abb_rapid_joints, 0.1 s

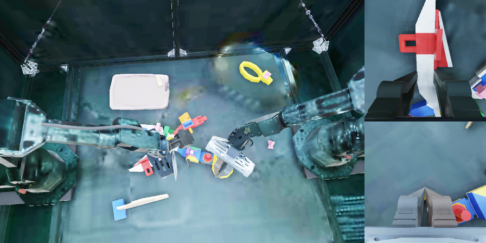R joints -7 9 41 56 32 77, -55 -92 28, -41 36 -84, 65 76 2, 0. L joints 2 17 21 2 52 -21, 12 96 25, 3 1 -100, 94 34 3, 24. Camera -168 27 795, 37 -3 -93, -9 -100 -1
T_ROB_R: MoveAbsJ [-6.7,8.9,40.7,56.3,31.9,76.9], vmax, fine, tool0;
T_ROB_R: g_MoveTo 0.0;
T_ROB_L: MoveAbsJ [1.8,17.1,21.2,2.1,52.3,-21.1], vmax, fine, tool0;
T_ROB_L: g_MoveTo 24.0;

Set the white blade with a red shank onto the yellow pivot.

T_ROB_R: MoveAbsJ [-6.6,9.3,41.0,55.0,31.9,77.8], vmax, fine, tool0;
T_ROB_L: MoveAbsJ [2.2,16.0,21.9,2.2,52.1,-18.7], vmax, fine, tool0;
T_ROB_L: g_MoveTo 11.0;
